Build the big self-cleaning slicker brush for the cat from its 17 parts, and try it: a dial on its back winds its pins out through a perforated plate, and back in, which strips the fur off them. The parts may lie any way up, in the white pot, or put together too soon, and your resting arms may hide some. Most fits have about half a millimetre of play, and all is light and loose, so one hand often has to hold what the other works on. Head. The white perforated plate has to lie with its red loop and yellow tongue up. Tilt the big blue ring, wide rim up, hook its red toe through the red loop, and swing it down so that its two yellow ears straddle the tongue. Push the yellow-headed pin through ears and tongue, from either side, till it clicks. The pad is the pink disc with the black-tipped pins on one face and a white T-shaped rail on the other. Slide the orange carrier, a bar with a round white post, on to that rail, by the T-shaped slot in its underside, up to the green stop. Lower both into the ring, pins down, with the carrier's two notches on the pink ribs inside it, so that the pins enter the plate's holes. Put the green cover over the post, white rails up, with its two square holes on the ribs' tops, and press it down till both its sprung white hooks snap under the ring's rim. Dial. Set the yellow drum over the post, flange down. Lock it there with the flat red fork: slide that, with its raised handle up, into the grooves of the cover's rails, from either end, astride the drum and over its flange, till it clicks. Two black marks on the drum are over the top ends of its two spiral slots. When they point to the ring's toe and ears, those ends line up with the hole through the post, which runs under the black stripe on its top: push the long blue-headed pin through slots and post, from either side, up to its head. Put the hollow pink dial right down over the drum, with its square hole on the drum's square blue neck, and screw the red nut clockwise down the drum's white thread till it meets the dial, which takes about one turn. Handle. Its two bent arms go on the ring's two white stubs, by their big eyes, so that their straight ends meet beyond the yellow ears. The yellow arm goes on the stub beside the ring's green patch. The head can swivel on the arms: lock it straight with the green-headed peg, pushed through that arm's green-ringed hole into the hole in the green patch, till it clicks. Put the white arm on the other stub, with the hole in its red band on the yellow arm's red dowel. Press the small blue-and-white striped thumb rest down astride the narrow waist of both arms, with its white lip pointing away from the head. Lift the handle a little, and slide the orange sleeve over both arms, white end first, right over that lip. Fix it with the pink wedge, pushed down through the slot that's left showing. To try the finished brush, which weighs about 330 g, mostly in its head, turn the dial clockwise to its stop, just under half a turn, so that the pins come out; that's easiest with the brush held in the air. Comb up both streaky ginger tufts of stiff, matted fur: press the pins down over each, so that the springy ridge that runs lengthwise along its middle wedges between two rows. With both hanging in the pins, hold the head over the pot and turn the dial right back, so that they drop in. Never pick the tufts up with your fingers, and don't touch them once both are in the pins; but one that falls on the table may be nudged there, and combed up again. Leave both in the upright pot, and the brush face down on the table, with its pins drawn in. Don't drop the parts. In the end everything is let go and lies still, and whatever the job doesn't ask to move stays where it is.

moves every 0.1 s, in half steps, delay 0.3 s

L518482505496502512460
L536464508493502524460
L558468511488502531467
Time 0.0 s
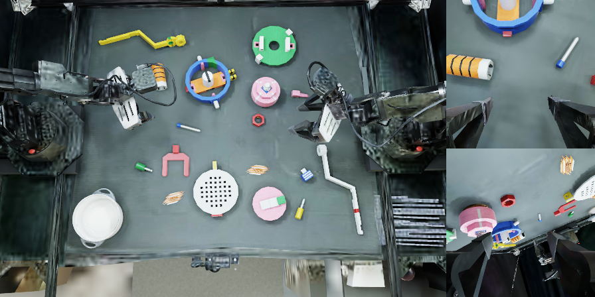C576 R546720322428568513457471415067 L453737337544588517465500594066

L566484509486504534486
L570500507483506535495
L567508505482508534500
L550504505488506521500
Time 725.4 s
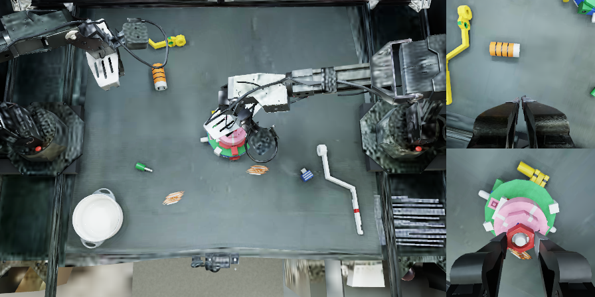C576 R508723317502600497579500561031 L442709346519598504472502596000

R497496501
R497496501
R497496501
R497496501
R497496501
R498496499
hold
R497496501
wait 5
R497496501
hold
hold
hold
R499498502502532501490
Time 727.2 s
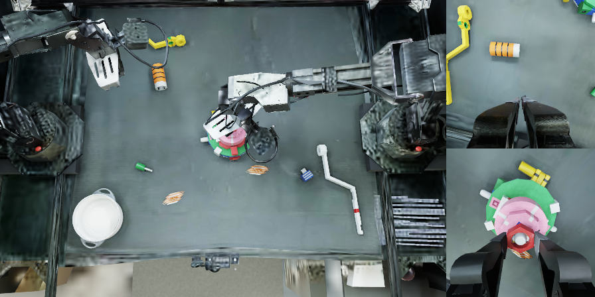C576 R508723317501600497579501561031 L442709346519598504472502596000

R500502500502562501490
R498504499500580500490
R497510498500584500490
R497512498500584500490
R497516498501584498490
R498520496499584497490
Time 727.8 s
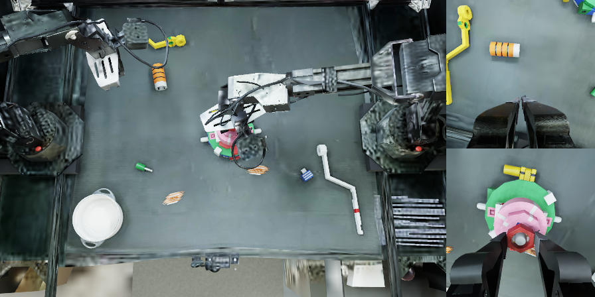C576 R508722317500600497598501521031 L442709346519598504472502596000

R497522498499584497490
R499524497499584497490
R499526497499584497490
R498524499499584497490
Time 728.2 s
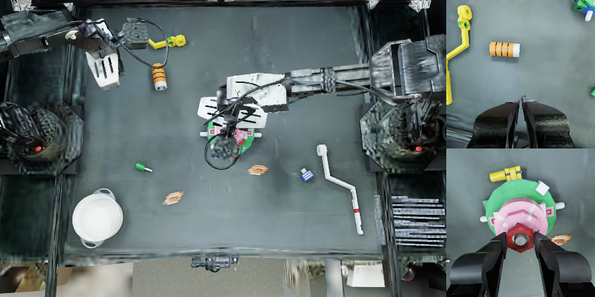C576 R507723318498600497594501467031 L442709346519598504472502596000

R499524497499584497490
R498522499499584497490
R500520500498584496490
R502522501499584494490
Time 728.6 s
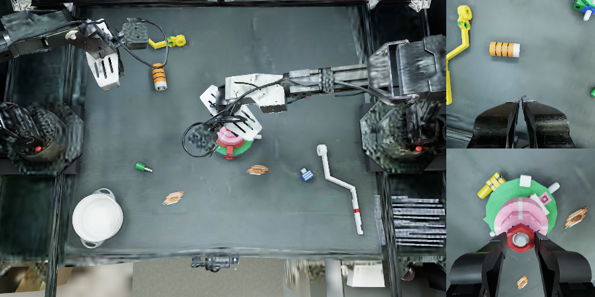C576 R507723318497600499564501423031 L442709346519598504472502596000

R501520503498586496490
R501520503498586496490
R501518503499586497490
R500518500499586497490
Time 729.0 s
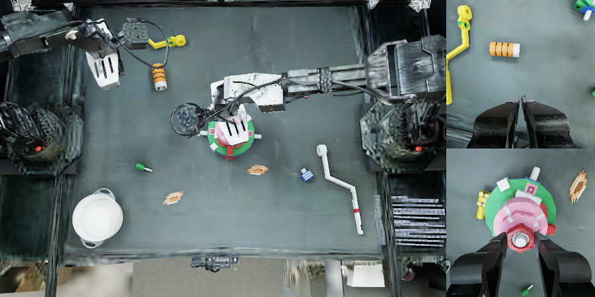C576 R507723318497600499515500401031 L442709346519598504472502596000

R499518502499586497490
R501518503499584497490
R501522506499586497490
R502524504499586497490
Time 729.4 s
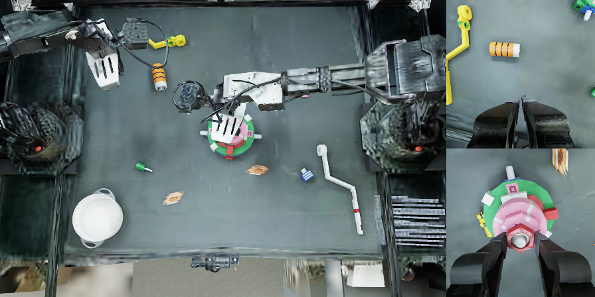C576 R507723318497600500461499408031 L442709346519598504472502596000

R503526507501586496490
R507530507499586494490
R507530507499586494490
R510530507499586494490
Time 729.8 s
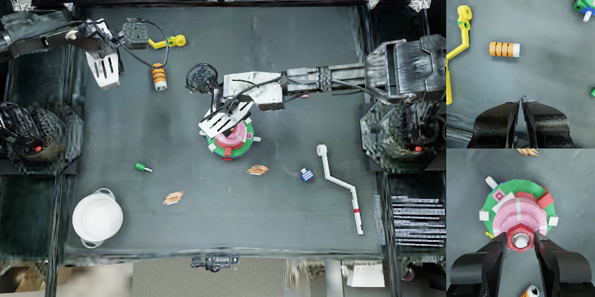C576 R507724318498600501419498442031 L442709346519598504472502596000

R509528508501586496490
R510526507501586496490
R509524508501586496490
R510524507500554493490
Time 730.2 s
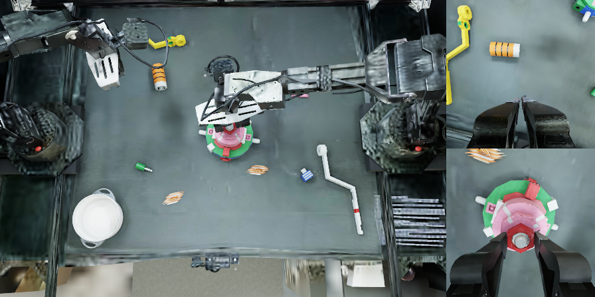C576 R507724318498600500400498492031 L442709346519598504472502596000

R510522507502522494490
R510522507502506494490
R509522508502504494490
R500500500500500500490
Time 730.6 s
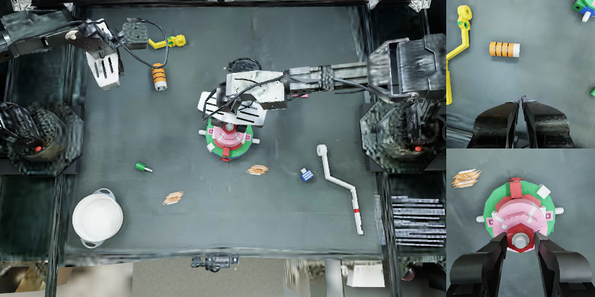C576 R508724317499600500404499528031 L442709346519598504472502596000

R500500500
R502504501
R502504504
R501504506
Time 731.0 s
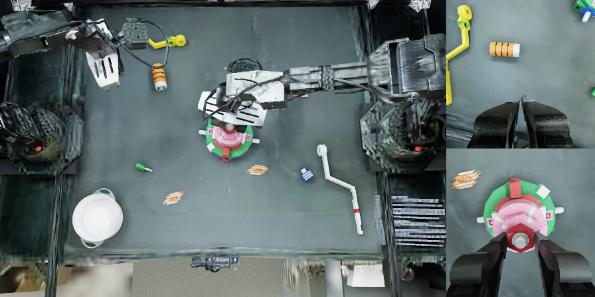C576 R508724317499600500404499529031 L442709346519598504472502596000

R501504506
R502504504
R501502503
R502504504
R501502503
R501502506
R501504506
R502504504
R502502504
R502504504
hold
R502504504
R502504504
R502504501
R502504504
R502504504
R501502503
R502502504
R502504504
R502504504
R502504504
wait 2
R502504504
R499506502502500497490
R498508499
R495510497503500495490
R492514494503500495490
R492514494
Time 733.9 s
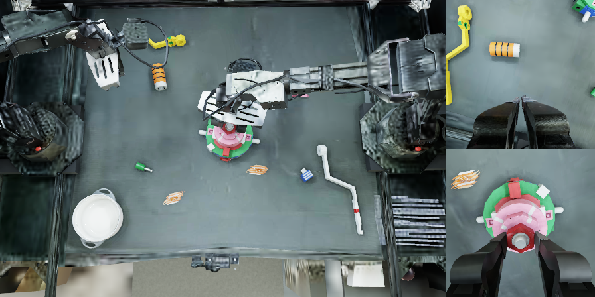C576 R508724318499600500404499528031 L442709346519598504472502596000

R495512494
R493510495
R496512495
R496512495
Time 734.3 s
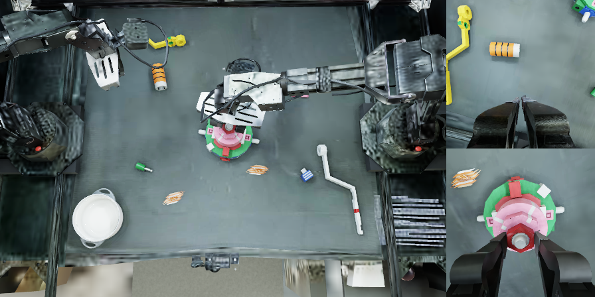C576 R507724318500600501404500528031 L442709346519598504472502596000

R496510495
R496510495
R496510495
R496510495
R496510495
R497510493
R501510496
R499510497
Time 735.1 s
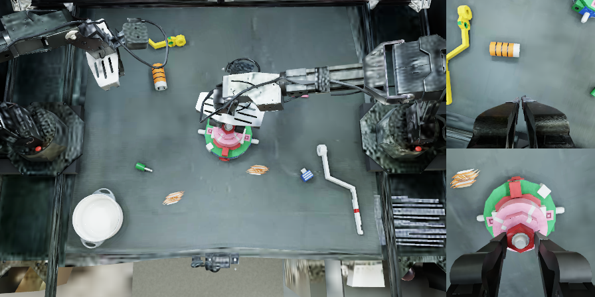C576 R507724317501600502404500528031 L442709346519598504472502596000

R501510496499514497490
R499510497499528497490
R501514496499536497490
R501514496499536497490
R502514497501538498490
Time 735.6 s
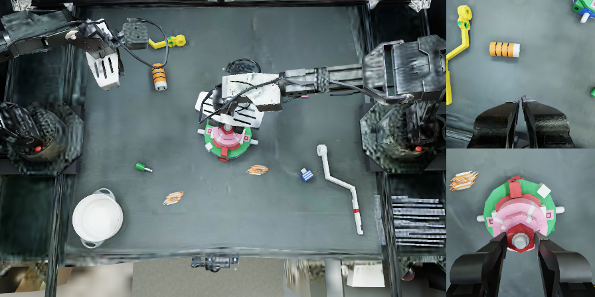C576 R507724317501600502407500536031 L442709346519598504472502596000

R502516497501538498490
R505518496499536497490
R507518497499536497490
R508518498499538497490
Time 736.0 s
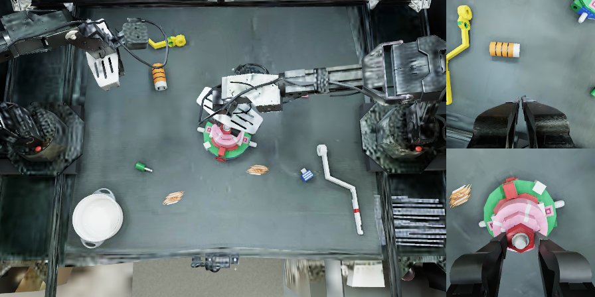C576 R506724317501600502418500558031 L442709346519598504472502596000

R511520498501538496490
R511518498501536496490
R514520497499538494490
R513520499499538494490
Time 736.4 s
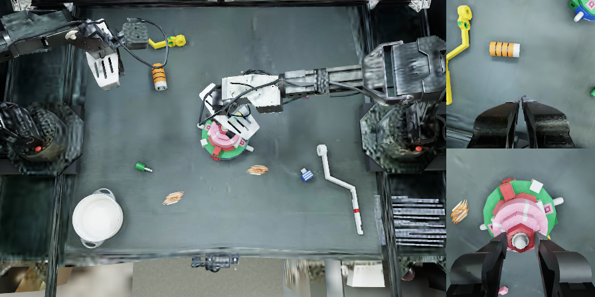C576 R505724317500600501434499575031 L442709346519598504472502596000

R514520497499538494490
R514520497499538494490
R516522499499538494490
R516520499499524494490
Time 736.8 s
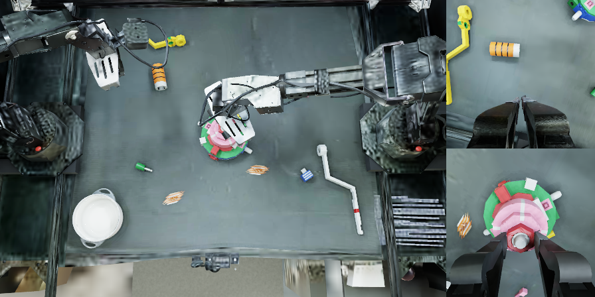C576 R505724316500600501454499589031 L442709346519598504472502596000

R516522499500510493490
R516520499500502493490
R515520496500502493490
R500500500500500500490
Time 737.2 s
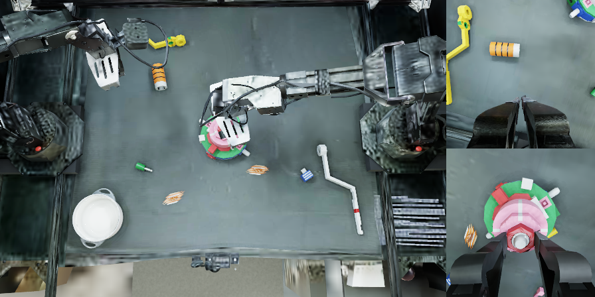C576 R505724316499600501468499595031 L442709346519598504472502596000

R500500500
R504502498
R506502499
R503504499
